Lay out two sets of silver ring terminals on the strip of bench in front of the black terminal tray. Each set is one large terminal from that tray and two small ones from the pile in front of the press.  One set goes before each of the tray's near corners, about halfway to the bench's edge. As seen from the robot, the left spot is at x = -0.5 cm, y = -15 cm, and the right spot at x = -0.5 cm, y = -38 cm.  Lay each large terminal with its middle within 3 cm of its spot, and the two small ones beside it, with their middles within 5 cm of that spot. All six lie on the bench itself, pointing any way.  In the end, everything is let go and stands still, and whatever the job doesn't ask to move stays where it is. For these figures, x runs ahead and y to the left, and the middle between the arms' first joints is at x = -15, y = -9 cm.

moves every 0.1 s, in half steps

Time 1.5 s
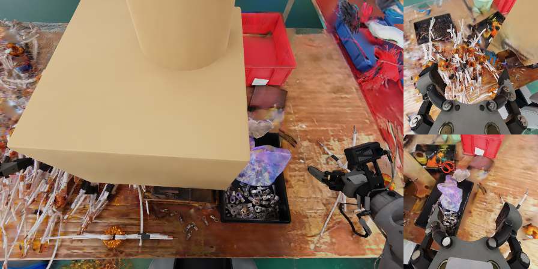C565 R589634291478556580597500526121e578626171 L393603291532559574593498462121e395608183

R493506496499492498460
R485512494498486493460
R478522489496478491460
R469526485495472488460
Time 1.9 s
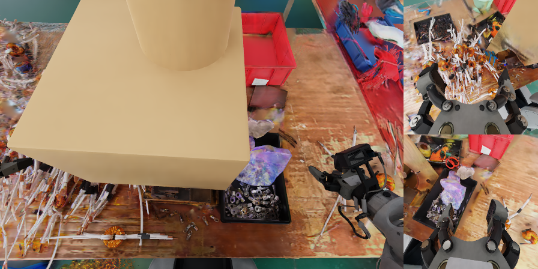C565 R585637289472558577592495538070e581625170 L393603291532559574593498462121e395608183

R468530482494468486460
R466530482494466486460
R466532482494466486473
R466532482494466486487e566468494
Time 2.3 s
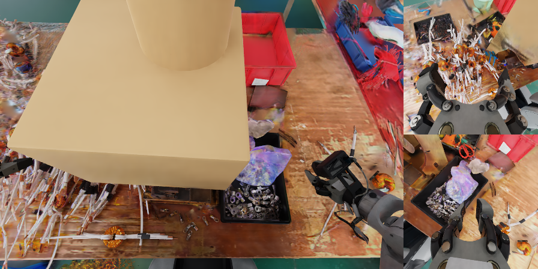C565 R578642286460563566580488559022e588622170 L393603291532559574593498462121e395608183

R466532482494466486500e576460497
R467536478493464481500
R466534480492464483500
R465532484494466486500e567462520
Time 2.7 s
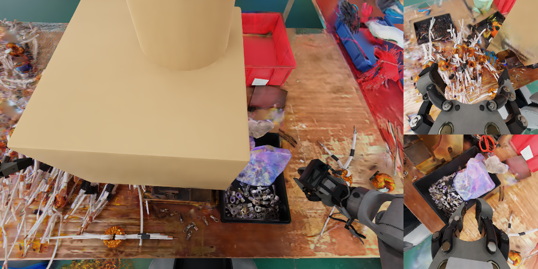C565 R571648282453571553561484577021e600616171 L393603291532559574593498462121e395608183

R465530484496466484500e576454524
R467534478493464481500
R467534478492464483500
R467530484494466484500
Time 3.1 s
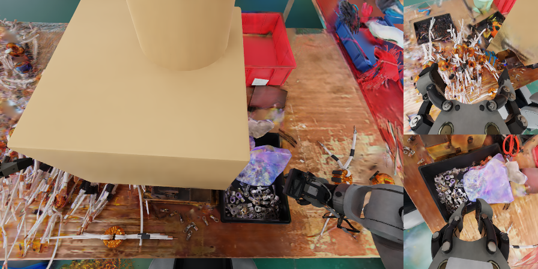C565 R564655278450578537538482590021e612609178 L393603291532559574593498462121e395608183

R467528484496466486500e560456553
R467528484496466486500e564448560
R475532480493464481500
R470530483495464482500
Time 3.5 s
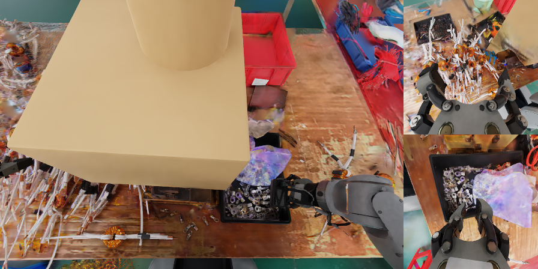C565 R557661274451584521513483598021e620604189 L393603291532559574593498462121e395608183

R468526489496466484500
R466526488496466486500e512490566
R464526487498466487500e520476575
R472528488497464482500
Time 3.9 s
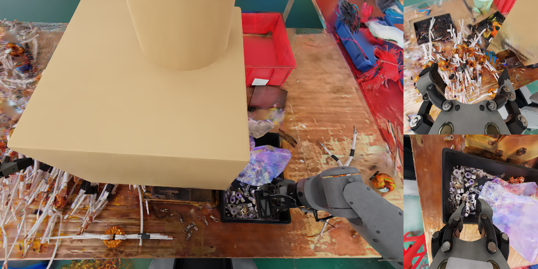C565 R550667271456590507487486598021e622602202 L393603291532559574593498462121e395608183

R470528487496466484500
R470526489496466484500
R470526489496466484500e497468595
R472524490496466484500
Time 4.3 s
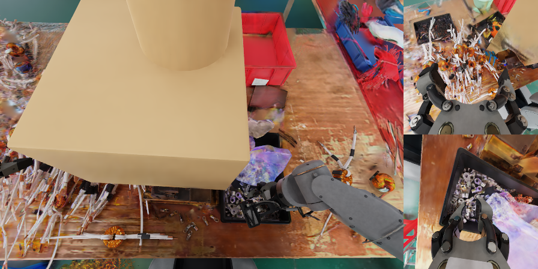C565 R544673267466594493463493592021e622598218 L393603291532559574593498462121e395608183

R484512499501480490500
R483508501500482494500
R483514495498480493500e486480556
R482512497498482491500
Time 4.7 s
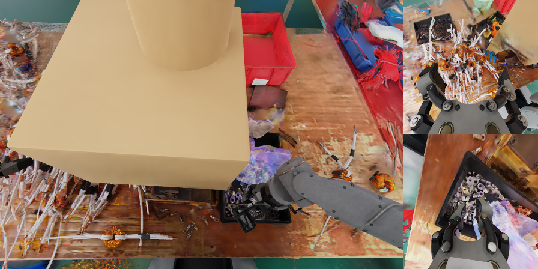C565 R540676266472595488450497587021e620594229 L393603291532559574593498462121e395608183

R485510500500486494500
R486508498499488496500
R490508497499488496500
R490506497499490496500
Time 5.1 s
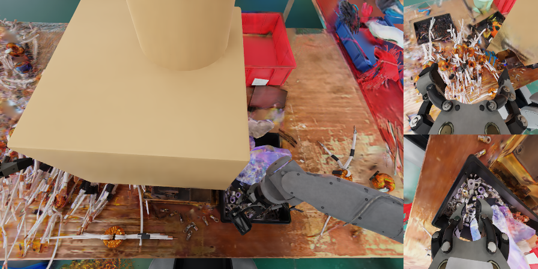C565 R538677265477596485443499582021e617593235 L393603291532559574593498462121e395608183

R490506499499490496500
R488506497499490496500
R490506497499492496500
R494504498
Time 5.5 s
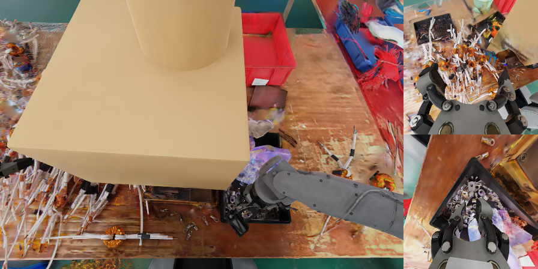C565 R536679264480597483439501579021e614592240 L393603291532559574593498462121e395608183

Re499488512
Re500488508
hold
hold
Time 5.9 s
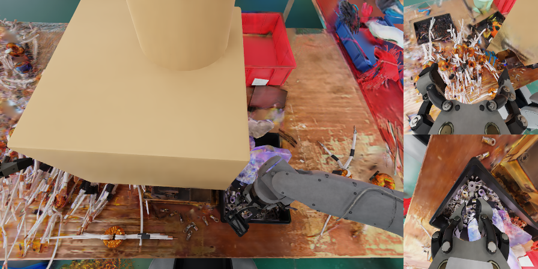C565 R536679264481597483438502579021e614591241 L393603291532559574593498462121e395608183

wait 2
R498518501
R496538501
R497552497
R497556495e482504518
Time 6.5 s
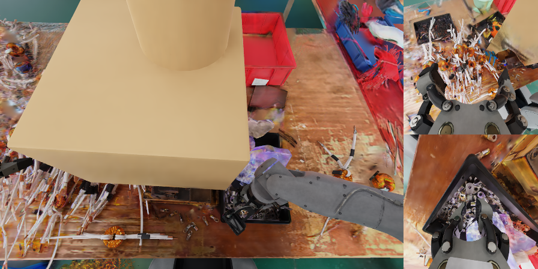C565 R535686265480597483439501579021e612593242 L393603291532559574593498462121e395608183

R499550496e483494522
R504540501
R501528502
R500520500
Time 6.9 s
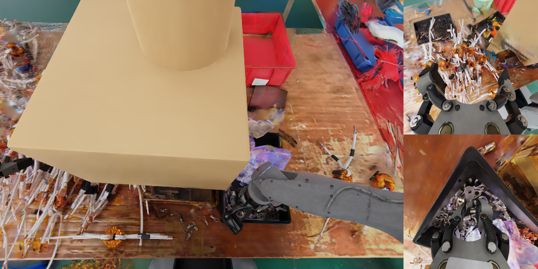C565 R535693265481597483439501579021e609593245 L393603291532559574593498462121e395608183

R499512498500500500480e494486515
R501506498500500500480e496484515
R508502500501498498489
R506502500501500498489
